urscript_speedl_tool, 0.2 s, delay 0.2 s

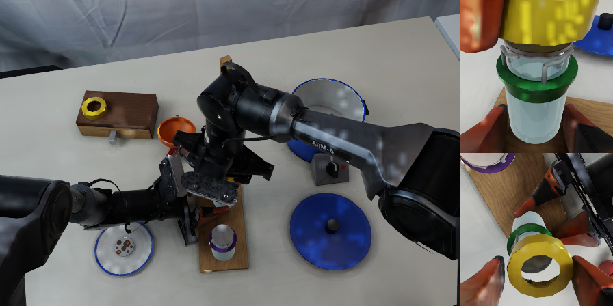R -16 628 333, -6 100 4, -93 -7 35, 49. L -24 719 330, 90 34 25, 27 0 -96, 41. Camera 743, 0 86 52, 100 0 0

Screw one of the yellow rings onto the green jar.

speedl(in_tool([0.001, 0.001, 0.000, 0.00, 0.00, 0.00]), a=5) # right
rq_move(158) # right
speedl(in_tool([0.000, 0.002, 0.000, -0.01, 0.01, 0.00]), a=5) # left
rq_move(174) # left
